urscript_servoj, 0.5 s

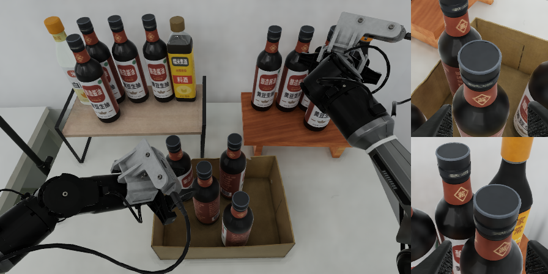R joints 21 97 -101 -53 60 62, 467 -261 353, 79 -42 -44, -47 -88 0, 50. L joints -30 63 -47 -47 36 60, 240 63 249, 42 -71 -57, -85 -52 3, 51. Camera -1 -3 708, 61 4 -79, 2 -100 -4
servoj([0.3605, 1.6946, -1.7629, -0.9315, 1.0517, 1.0743]) # right
rq_move(119) # right
servoj([-0.5194, 1.1079, -0.8253, -0.8289, 0.6355, 1.0528]) # left
rq_move(116) # left

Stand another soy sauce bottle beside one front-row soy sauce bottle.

servoj([0.3660, 1.6770, -1.7576, -1.0591, 1.0076, 1.0702]) # right
rq_move(117) # right
rq_move(115) # left
